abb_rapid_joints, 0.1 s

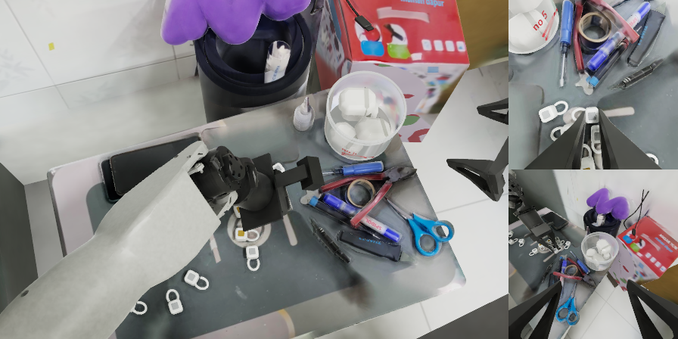R joints 41 -28 -25 134 -17 -36 37, 363 -319 199, 71 44 -55, 53 -85 0, 89. L joints 46 33 -82 -95 10 33 48, 434 -79 27, -13 -49 -86, -97 26 0, 18. Camera 175 94 984, 32 -15 -93, -43 -90 0
T_ROB_R: MoveAbsJ [41.1,-28.0,-24.8,133.9,-17.3,-36.4,36.5], vmax, fine, tool0;
T_ROB_R: g_MoveTo 89.0;
T_ROB_L: MoveAbsJ [46.5,32.6,-82.0,-95.4,9.7,32.9,48.5], vmax, fine, tool0;
T_ROB_L: g_MoveTo 18.0;

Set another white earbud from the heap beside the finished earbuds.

T_ROB_R: MoveAbsJ [40.9,-28.0,-24.9,133.9,-17.2,-36.5,36.3], vmax, fine, tool0;
T_ROB_R: g_MoveTo 88.9;
T_ROB_L: MoveAbsJ [46.3,32.5,-82.2,-95.1,9.5,32.0,48.3], vmax, fine, tool0;
T_ROB_L: g_MoveTo 33.0;
